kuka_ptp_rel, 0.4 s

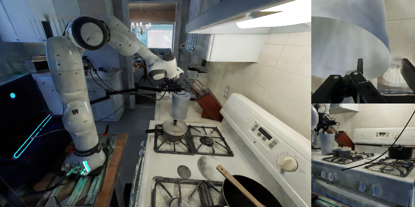R joints 30 2 8 -127 38 156 -70, 497 410 203, 21 51 -83, -96 26 -8, 49. Camera 348 -495 582, 1 89 -46, 100 -1 0

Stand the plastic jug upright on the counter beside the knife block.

PTP_REL {A1 -0.82, A2 1.76, A3 0.98, A4 6.31, A5 -8.98, A6 3.68, A7 5.41}
GRIP(29.4)
